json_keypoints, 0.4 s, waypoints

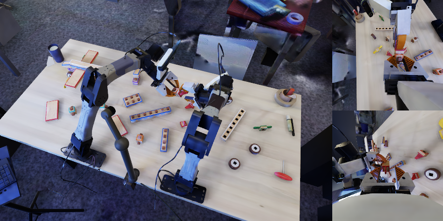R 379 -130 185, 25 84 -47, 1 -49 -87, 58. L 394 -75 170, -7 -77 -64, -96 22 -16, 31. Camera -246 -248 1037, 51 17 -85, 32 -95 0
{"right": {"points": [348.5, -231.2, 241.8, 378.3, -110.7, 219.1, 379.3, -149.2, 151.0]}, "left": {"points": [402.3, 17.1, 246.7, 369.7, -69.5, 166.1, 418.8, -80.6, 174.4]}}

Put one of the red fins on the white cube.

{"right": {"points": [347.2, -221.0, 240.8, 378.5, -101.0, 217.6, 381.6, -140.0, 150.3]}, "left": {"points": [402.2, 17.0, 247.0, 384.6, -72.9, 168.8, 403.9, -77.2, 172.0]}}
